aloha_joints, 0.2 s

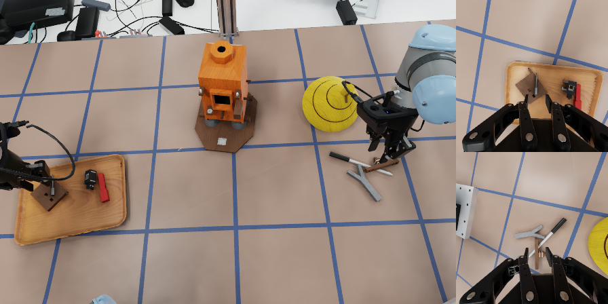R joints 75 -74 109 -110 -93 -123, 475 -383 85, -31 3 -95, 91 30 -29, 42. L joints -54 -96 -127 -46 89 21, 431 518 83, 0 0 -100, 25 -97 0, 42. Camera 166 -19 798, 42 4 -91, -3 -100 -5
[-0.945, -1.670, -2.213, -0.806, 1.559, 0.362, 0.48, 1.300, -1.287, 1.902, -1.915, -1.625, -2.148, 0.48]

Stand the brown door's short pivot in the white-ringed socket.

[-0.946, -1.709, -2.234, -0.748, 1.559, 0.361, 0.29, 1.297, -1.269, 1.950, -2.001, -1.636, -2.148, 0.30]
